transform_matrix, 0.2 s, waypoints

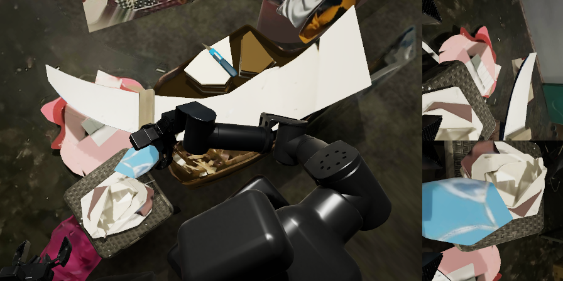R 428 49 99, 9 58 -81, 99 -14 1, 79. L 424 436 138, 67 -47 -58, -58 -82 0, 82. Camera 151 -6 1142, 16 -14 -98, -65 -76 0
right matrix: 0.109 0.990 0.089 0.428 0.801 -0.141 0.582 0.049 0.589 0.007 -0.808 0.099; gripper: 0.079
left matrix: 0.470 -0.576 0.669 0.424 -0.335 -0.818 -0.468 0.436 0.817 -0.003 -0.577 0.138; gripper: 0.082

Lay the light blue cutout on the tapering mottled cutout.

right matrix: 0.138 0.985 0.101 0.410 0.801 -0.171 0.574 0.104 0.583 0.002 -0.813 0.099; gripper: 0.062
left matrix: 0.470 -0.573 0.672 0.425 -0.335 -0.820 -0.465 0.435 0.817 -0.007 -0.577 0.138
